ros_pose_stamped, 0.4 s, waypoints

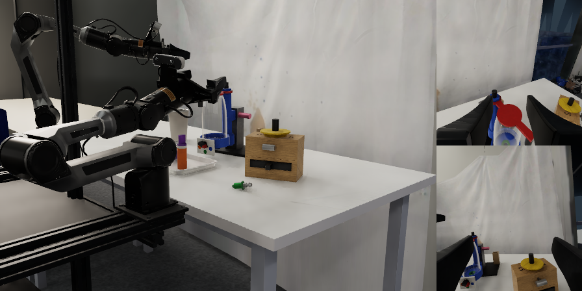R 173 -266 288, 94 17 30, 22 -97 -12, 100. L 377 78 340, 85 -50 -14, -50 -86 4, 44. Camera -523 -1103 349, 65 73 -20, 75 -66 0
right_pose: {position: {x: 0.1734, y: -0.2655, z: 0.2879}, orientation: {x: -0.590, y: -0.017, z: -0.798, w: 0.123}}
right_gripper: {position: 0.0998}
left_pose: {position: {x: 0.3772, y: 0.0783, z: 0.3404}, orientation: {x: 0.734, y: -0.185, z: 0.627, w: 0.185}}
left_gripper: {position: 0.0441}

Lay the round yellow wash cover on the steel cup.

left_pose: {position: {x: 0.4181, y: -0.0787, z: 0.2824}, orientation: {x: 0.704, y: -0.283, z: 0.602, w: 0.250}}
